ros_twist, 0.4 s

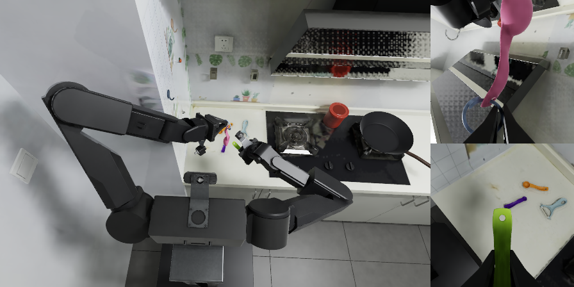R 373 -148 278, 49 41 -77, 75 -65 13, 15. L 336 -61 530, 50 -77 -40, 70 63 -34, 6. Camera -185 -45 1271, 51 1 -86, 5 -100 1

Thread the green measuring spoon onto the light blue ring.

right_twist: {linear: {x: -0.013, y: -0.010, z: 0.159}, angular: {x: -0.06, y: -0.20, z: 0.70}}
right_gripper: {position: 0.009}
left_twist: {linear: {x: 0.000, y: 0.000, z: 0.000}, angular: {x: 0.00, y: 0.00, z: 0.00}}
left_gripper: {position: 0.000}
